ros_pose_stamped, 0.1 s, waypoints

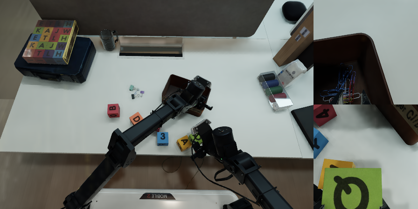R 268 -163 116, 51 36 -78, 57 -82 0, 43. L 476 -185 88, 52 -50 -69, -60 -79 13, 17. Camera 55 -1 895, 42 2 -91, 3 -100 0
right_pose: {position: {x: 0.2677, y: -0.1631, z: 0.1160}, orientation: {x: -0.901, y: -0.283, z: -0.313, w: 0.100}}
right_gripper: {position: 0.0430}
left_pose: {position: {x: 0.4762, y: -0.1855, z: 0.0884}, orientation: {x: 0.879, y: -0.270, z: 0.350, w: 0.179}}
left_gripper: {position: 0.0167}

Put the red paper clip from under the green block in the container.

right_pose: {position: {x: 0.2681, y: -0.1630, z: 0.1159}, orientation: {x: -0.902, y: -0.282, z: -0.312, w: 0.100}}
right_gripper: {position: 0.0392}
left_pose: {position: {x: 0.4759, y: -0.1827, z: 0.0955}, orientation: {x: 0.880, y: -0.271, z: 0.348, w: 0.178}}
left_gripper: {position: 0.0183}
